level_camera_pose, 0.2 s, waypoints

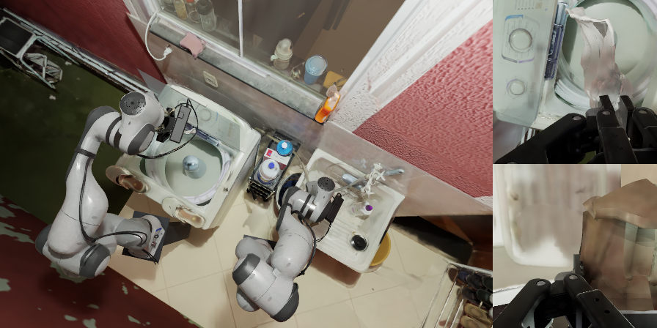R 314 1414 28, 2 95 -31, -54 -25 -80, 53. L -290 1057 341, 5 99 10, -30 11 -95, 10. Camera 1899, 0 98 19, 100 0 0
R578853257502595469446475420053 L428764335505599510470511405010

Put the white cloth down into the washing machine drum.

R573850258501595468445474420015 L422771334503600507471507405000
